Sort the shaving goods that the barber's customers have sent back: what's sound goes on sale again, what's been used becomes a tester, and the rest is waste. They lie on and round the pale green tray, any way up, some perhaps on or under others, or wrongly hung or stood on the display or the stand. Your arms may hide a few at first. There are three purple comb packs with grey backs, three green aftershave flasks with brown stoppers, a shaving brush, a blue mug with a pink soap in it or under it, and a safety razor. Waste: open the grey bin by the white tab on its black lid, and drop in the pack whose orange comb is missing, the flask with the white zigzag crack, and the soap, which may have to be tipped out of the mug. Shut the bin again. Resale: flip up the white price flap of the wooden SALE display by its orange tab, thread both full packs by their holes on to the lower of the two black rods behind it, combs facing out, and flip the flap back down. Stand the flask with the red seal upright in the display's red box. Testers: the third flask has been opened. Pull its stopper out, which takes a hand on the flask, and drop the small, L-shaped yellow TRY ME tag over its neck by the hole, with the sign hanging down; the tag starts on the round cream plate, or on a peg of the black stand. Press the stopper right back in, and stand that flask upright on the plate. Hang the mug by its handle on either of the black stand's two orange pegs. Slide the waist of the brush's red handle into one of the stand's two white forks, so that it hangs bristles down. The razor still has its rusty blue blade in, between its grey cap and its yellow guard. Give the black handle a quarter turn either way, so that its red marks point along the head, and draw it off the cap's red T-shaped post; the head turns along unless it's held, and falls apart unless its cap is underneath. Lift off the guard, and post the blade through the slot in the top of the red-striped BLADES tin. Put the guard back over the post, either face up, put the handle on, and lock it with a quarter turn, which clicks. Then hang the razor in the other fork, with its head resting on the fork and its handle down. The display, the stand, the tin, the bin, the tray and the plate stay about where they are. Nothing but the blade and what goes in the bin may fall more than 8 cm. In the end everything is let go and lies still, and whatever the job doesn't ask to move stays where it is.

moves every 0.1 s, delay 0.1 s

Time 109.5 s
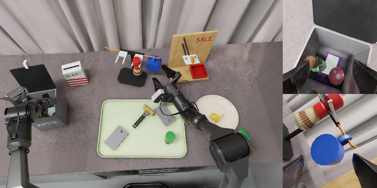C563 R515683373452495587546413520079 L393681331472582550585497552071

hold
R509497496500502500500 L503493491498500500500
R517494493500504500500 L507485483497499499500
R528491488500506500500 L512477476
R535489485501507500500 L516470473499499499500
R539491485501508500500 L528475475501501499500
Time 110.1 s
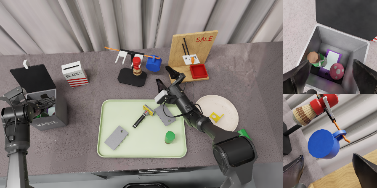C563 R522681369456496589546413518079 L395675326472583549585497552071

R539493486500508500500 L536482477501503499500
R536495488500508500500 L537489480500503499500
R535494491500508500500 L538497481499504499486
R535494493500508500500 L539503482499505499485
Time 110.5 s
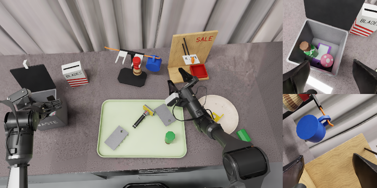C563 R533678366463495593547413514079 L406669323476581553588495548069

R536493495500508500500 L541505483499506499492
R526496497500506500500 L527505486499503500500
R513502499499503500500 L526507487499503501500
R504506500 L530509487499504501500
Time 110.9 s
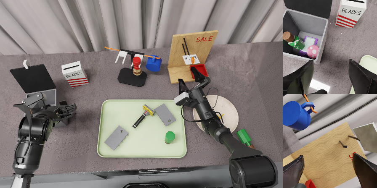C563 R544674364471492595548413508079 L421669320482581557591492541058

R501508501 L536510486499506500500
R500507501 L525509488499504501500
R500506501 L524509488499504501500
R500506502 L528510488499504502500
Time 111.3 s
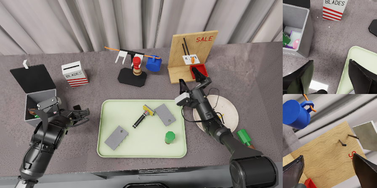C563 R544674364471493595548413508079 L433671317489580559594489533058

R500506501 L534511487499506502500
R500505501 L523510489499503502500
R500505501 L523511489499503503500
R500505501 L526512489499504503500
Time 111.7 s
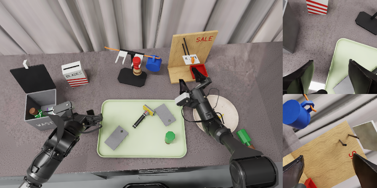C563 R544674364471493595548413508079 L445672314496580560596486525058

R500504501 L532513488500506504500
R500503501 L522513492499504505500
R500503501 L523513492499503505500
L527513491500504505500
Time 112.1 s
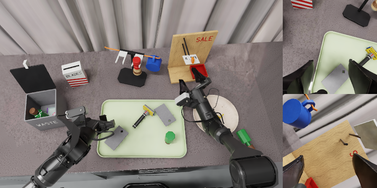C563 R544675364471494595548413509079 L457674311502579561597484517058

L533513489501505505500
L523511493501503505500
L523510493502503505500
L526508492502504505500
